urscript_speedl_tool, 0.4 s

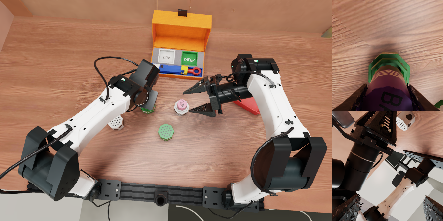R 80 589 226, -92 38 -10, 34 65 -68, 62. L -71 715 286, 10 95 30, 94 1 -33, 38. Camera 814, 1 95 32, 100 -1 0

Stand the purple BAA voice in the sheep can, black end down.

speedl(in_tool([0.000, 0.000, 0.000, 0.00, 0.00, 0.00]), a=5) # right
rq_move(87) # right
speedl(in_tool([0.003, -0.002, -0.002, 0.01, 0.01, 0.04]), a=5) # left
rq_move(171) # left
